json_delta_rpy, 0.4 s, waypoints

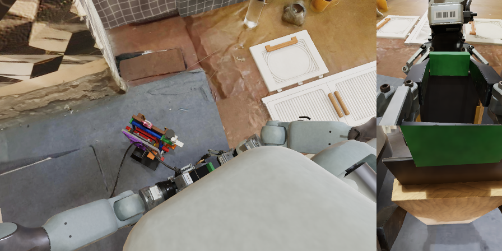R 179 -94 140, 8 89 -45, 100 -8 2, 95. L 176 -114 225, -7 -95 -30, -100 8 -1, 44. Camera 98 18 1202, 25 -15 -96, -52 -85 0

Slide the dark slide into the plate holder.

{"right": {"position": {"x": -0.8, "y": 1.4, "z": -0.3}, "rotation": {"roll": -0.1, "pitch": 0.2, "yaw": -0.1}, "grip": 0.82}, "left": {"position": {"x": 0.8, "y": 4.8, "z": -11.7}, "rotation": {"roll": 0.4, "pitch": 0.0, "yaw": 0.1}, "grip": 0.31}}
